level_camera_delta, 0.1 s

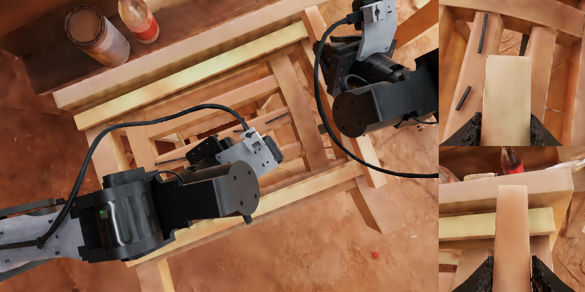R 168 485 194, -40 64 66, 91 20 36, 29. L 30 496 9, 51 80 32, 52 1 -85, 32. Camera 811, -2 100 5, 100 2 0

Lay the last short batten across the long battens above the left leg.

R501507501503500496471 L499482499501500494468
